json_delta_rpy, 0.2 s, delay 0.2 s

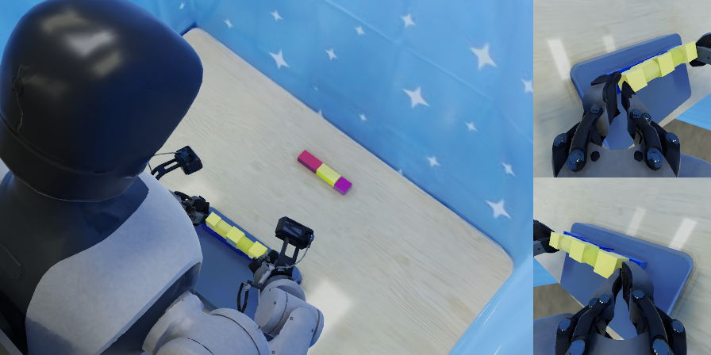R 269 -79 98, 41 62 -67, 41 -78 -47, 0. L 250 81 95, 52 -53 -66, -25 -84 48, 0. Camera -100 -433 1369, 35 33 -88, 69 -72 0

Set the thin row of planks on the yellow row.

{"right": {"position": {"x": 37.4, "y": -16.0, "z": -2.3}, "rotation": {"roll": 0.4, "pitch": 2.1, "yaw": -0.8}}, "left": {"position": {"x": 38.2, "y": 14.1, "z": -1.6}, "rotation": {"roll": -0.4, "pitch": 3.1, "yaw": -0.8}}}
